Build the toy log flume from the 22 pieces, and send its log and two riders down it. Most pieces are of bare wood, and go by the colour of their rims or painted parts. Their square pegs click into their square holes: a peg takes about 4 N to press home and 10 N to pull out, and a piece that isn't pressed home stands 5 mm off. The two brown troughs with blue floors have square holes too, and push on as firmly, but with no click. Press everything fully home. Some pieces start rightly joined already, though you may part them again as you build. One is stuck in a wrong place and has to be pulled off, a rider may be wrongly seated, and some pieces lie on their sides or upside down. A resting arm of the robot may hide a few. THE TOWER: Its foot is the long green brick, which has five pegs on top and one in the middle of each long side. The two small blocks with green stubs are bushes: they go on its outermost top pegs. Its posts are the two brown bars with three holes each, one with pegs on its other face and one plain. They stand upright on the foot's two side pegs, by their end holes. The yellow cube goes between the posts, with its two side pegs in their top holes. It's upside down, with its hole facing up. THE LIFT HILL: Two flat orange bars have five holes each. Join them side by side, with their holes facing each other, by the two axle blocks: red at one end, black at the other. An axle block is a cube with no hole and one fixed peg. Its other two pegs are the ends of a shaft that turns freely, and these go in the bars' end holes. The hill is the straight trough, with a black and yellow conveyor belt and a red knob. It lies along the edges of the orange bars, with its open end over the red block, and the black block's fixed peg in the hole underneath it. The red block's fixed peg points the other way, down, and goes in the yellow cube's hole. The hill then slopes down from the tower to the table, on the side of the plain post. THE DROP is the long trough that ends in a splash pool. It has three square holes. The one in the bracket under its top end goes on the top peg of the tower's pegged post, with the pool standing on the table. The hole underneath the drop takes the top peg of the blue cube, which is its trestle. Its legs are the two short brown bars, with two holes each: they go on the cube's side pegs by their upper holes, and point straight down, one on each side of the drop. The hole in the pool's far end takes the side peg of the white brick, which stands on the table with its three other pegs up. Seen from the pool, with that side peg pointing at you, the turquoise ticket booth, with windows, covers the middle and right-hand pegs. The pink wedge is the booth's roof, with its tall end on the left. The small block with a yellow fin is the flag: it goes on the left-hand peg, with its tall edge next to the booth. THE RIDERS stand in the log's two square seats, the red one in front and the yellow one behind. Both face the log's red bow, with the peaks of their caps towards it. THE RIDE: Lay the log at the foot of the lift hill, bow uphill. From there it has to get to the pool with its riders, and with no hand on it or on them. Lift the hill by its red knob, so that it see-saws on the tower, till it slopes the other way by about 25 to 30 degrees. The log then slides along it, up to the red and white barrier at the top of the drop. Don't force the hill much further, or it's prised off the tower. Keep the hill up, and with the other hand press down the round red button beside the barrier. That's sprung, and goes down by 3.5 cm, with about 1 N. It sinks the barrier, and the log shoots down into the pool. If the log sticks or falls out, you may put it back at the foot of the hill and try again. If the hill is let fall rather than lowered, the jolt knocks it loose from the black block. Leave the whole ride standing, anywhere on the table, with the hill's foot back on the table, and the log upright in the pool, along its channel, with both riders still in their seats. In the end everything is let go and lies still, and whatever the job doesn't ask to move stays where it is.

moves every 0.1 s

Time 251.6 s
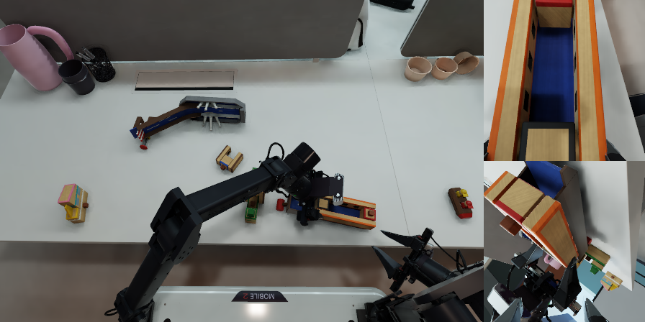C563 R576690292440538570458559431045 L549698318562577486479500402067

L495508499502499505490
L501496500503499501490
L500497500
hold
hold
hold
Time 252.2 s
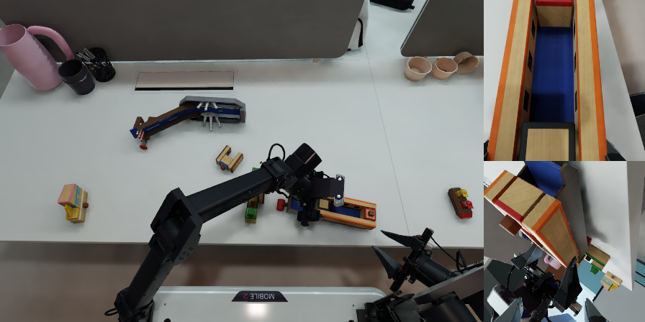C563 R576690292440538570458559431045 L550698318562578488479501402067

hold
hold
hold
hold
hold
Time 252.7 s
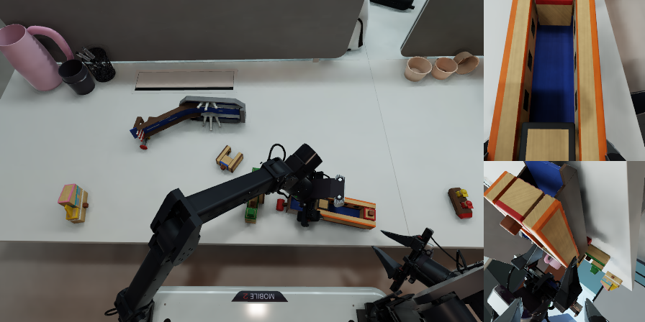C563 R576690292440538570458559432045 L549698318561579489480502402067

hold
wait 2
L502500501499498499490
L503499502497495499490
L504497505495488498490
L504496508494483497490
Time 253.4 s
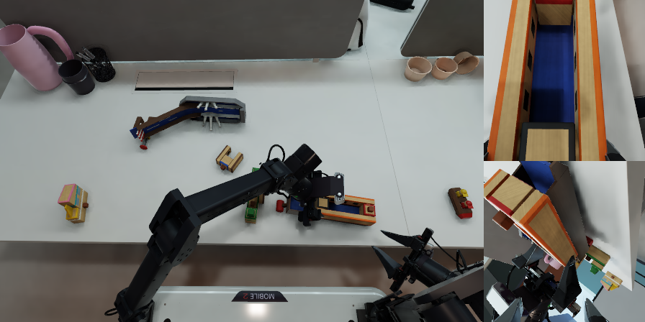C563 R576690292440538570458559432045 L549698319561579492489499401067

L504494509492480496490
L505492510491480495490
L506490510491480493490
L506488510491480492490
L507486510491480491490
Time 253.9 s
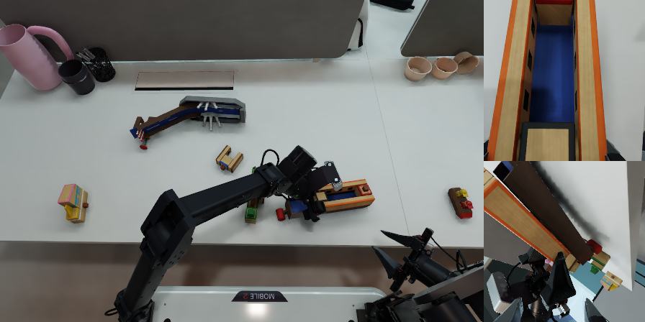C563 R576690292440538570458559432045 L548698323565576503521487403067

L508484510491480490490
L508482510492481489490
L507482510492481489490
R503498503500498499537 L507482510492481488490
R506497506500496498537 L506481510491481488490
